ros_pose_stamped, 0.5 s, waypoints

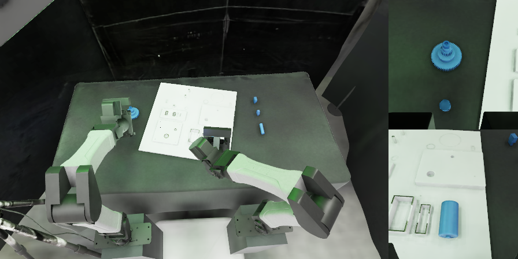R 259 -106 66, 76 -16 -63, -18 -98 2, 44. L 382 238 74, 67 -1 -75, -2 -100 1, 10. Camera -117 -12 889, 51 -2 -86, -7 -100 -2
right_pose: {position: {x: 0.2593, y: -0.1055, z: 0.0662}, orientation: {x: 0.900, y: -0.077, z: 0.426, w: 0.050}}
right_gripper: {position: 0.0442}
left_pose: {position: {x: 0.3817, y: 0.2376, z: 0.0745}, orientation: {x: 0.934, y: -0.007, z: 0.357, w: 0.005}}
left_gripper: {position: 0.0100}

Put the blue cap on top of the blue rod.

right_pose: {position: {x: 0.2638, y: -0.0951, z: 0.0726}, orientation: {x: 0.882, y: -0.101, z: 0.458, w: 0.053}}
right_gripper: {position: 0.0448}
left_pose: {position: {x: 0.3849, y: 0.2499, z: 0.0884}, orientation: {x: 0.923, y: -0.001, z: 0.384, w: -0.001}}
left_gripper: {position: 0.0030}
